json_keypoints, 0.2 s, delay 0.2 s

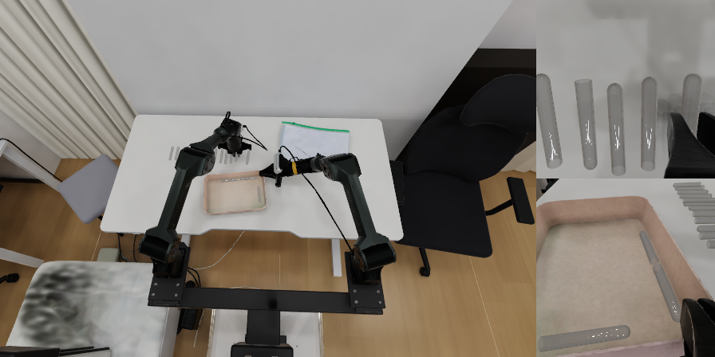R 392 35 54, -2 94 -35, 100 1 -1, 4. L 504 160 24, 9 2 -100, -1 -100 -2, 12. Camera -187 -24 1106, 47 3 -88, 4 -100 -1
{"right": {"points": [393.8, -77.5, 95.8, 380.0, 34.7, 53.9, 403.8, 35.0, 53.5]}, "left": {"points": [494.1, 158.0, 143.4, 504.2, 144.4, 23.5, 504.5, 176.0, 24.1]}}

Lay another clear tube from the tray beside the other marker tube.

{"right": {"points": [391.7, -78.3, 90.9, 378.2, 32.8, 46.0, 401.5, 33.0, 45.6]}, "left": {"points": [492.3, 160.6, 135.1, 501.5, 152.1, 15.3, 501.6, 172.1, 15.6]}}
